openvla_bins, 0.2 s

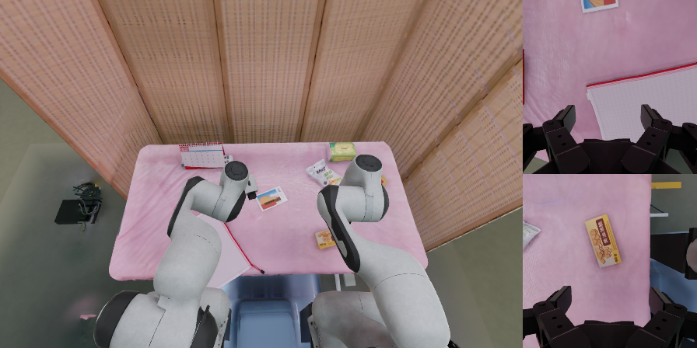R 282 147 1027, -1 54 84, -5 84 -54, 85. L -130 114 1112, -18 38 91, 31 90 -32, 75. Camera 1256, 1 -52 -85

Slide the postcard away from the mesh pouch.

128 128 128 128 128 128 255 140 126 142 135 116 117 224
